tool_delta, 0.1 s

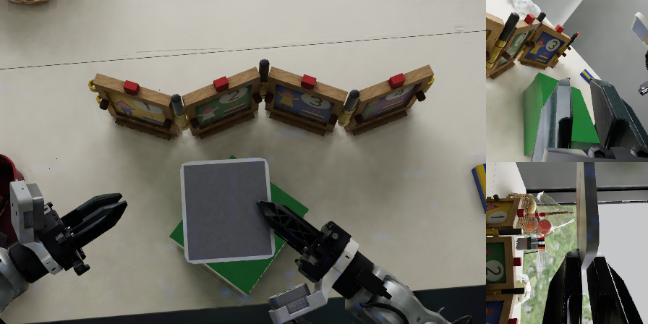R 25 696 149, -79 -9 61, 6 -100 -7, 4. L -153 759 168, 81 5 58, 48 -62 -62, 16. Camera 946, 0 96 28, 100 0 0

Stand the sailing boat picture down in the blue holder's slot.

R482503475499489510496 L513491488518502519501
